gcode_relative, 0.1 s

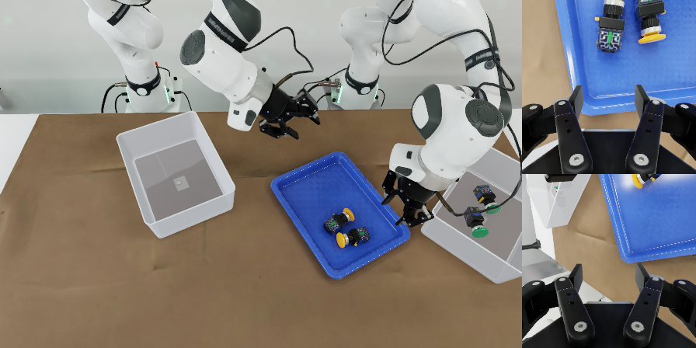R 463 116 241, -6 71 -70, 6 -70 -71, 64. L 633 329 118, -1 -12 -99, -93 -35 5, 57. Camera 1035 -26 874, -57 3 -82, 3 100 2

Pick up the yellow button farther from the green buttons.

T2 G91 G1 X0.0 Y-2.1 Z-1.3 A0.2 B0.1 C-0.6 S57.9
